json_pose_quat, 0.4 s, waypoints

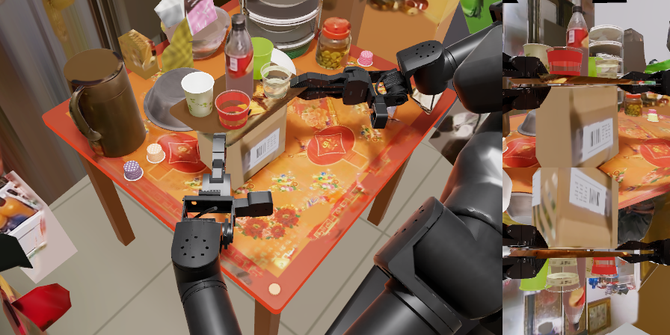R 495 -126 205, 75 66 0, 0 0 100, 11. L 513 128 205, 65 -76 0, 0 0 -100, 11. Camera 37 586 921, 40 -48 -78, -76 -65 0
{"right": {"position": [0.495, -0.126, 0.205], "rotation": [0.291, 0.293, 0.645, 0.643], "gripper": 0.011}, "left": {"position": [0.513, 0.128, 0.205], "rotation": [0.245, -0.247, 0.664, -0.662], "gripper": 0.011}}

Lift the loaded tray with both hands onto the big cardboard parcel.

{"right": {"position": [0.495, -0.124, 0.198], "rotation": [0.290, 0.292, 0.644, 0.644], "gripper": 0.000}, "left": {"position": [0.514, 0.127, 0.200], "rotation": [0.246, -0.247, 0.662, -0.663], "gripper": 0.000}}
